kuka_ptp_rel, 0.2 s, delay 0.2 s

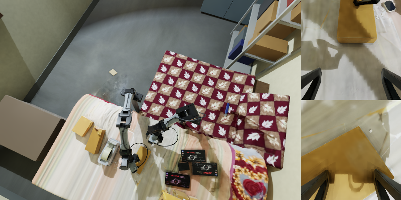R joints 21 152 116 -24 -21 -27, 539 -10 53, 30 50 -81, 81 -58 -6, 71. L joints -48 106 41 9 -26 -34, 307 50 99, 66 -8 -75, -10 -99 2, 97. Camera 326 39 1331, -27 -11 -96, -37 93 0

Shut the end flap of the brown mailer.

R: PTP_REL {A1 -0.36, A2 -2.34, A3 -0.77, A4 -3.28, A5 -0.28, A6 -0.55}
R: GRIP(90.0)
L: GRIP(97.9)
